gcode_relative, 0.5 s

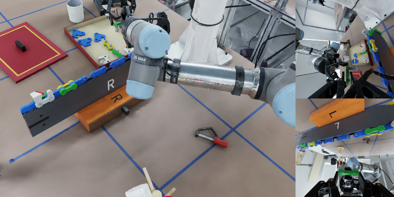R 422 -46 345, 32 85 -41, -93 35 1, 64. L 427 -32 344, -33 -85 -42, 14 39 -91, 19. Camera 936 621 904, -47 -46 -75, -75 66 7

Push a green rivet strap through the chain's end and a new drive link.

T1 G91 G1 X-1.0 Y-2.8 Z-10.6 A2.2 B11.1 C-3.7 S23.6
T2 G91 G1 X3.0 Y8.0 Z4.0 A0.0 B0.0 C0.0 S19.1
